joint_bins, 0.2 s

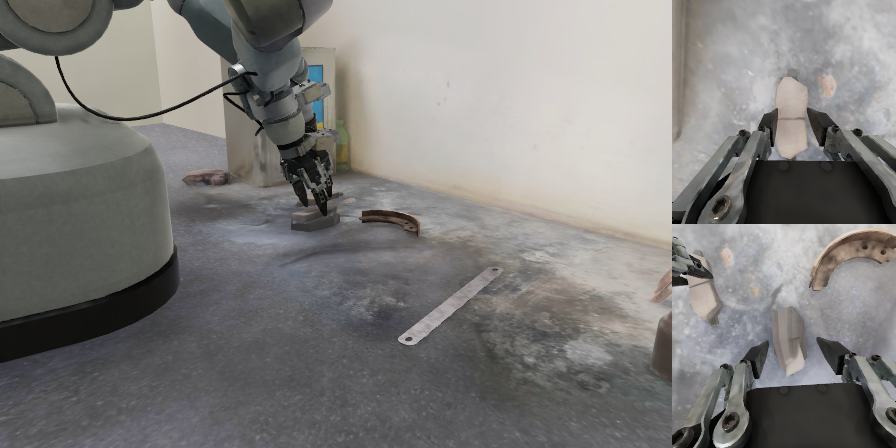R joints -36 77 -48 78 91 -16 64, 381 33 40, 34 2 -94, 3 -100 -1, 70. L joints 22 -58 56 -68 -110 12 -46, 493 189 20, 33 7 -94, 20 -98 0, 40. Camera -154 -906 382, 50 80 -33, 85 -53 -1

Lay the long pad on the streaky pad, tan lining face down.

128 128 128 128 128 128 128 187 128 128 128 128 128 128 128 0
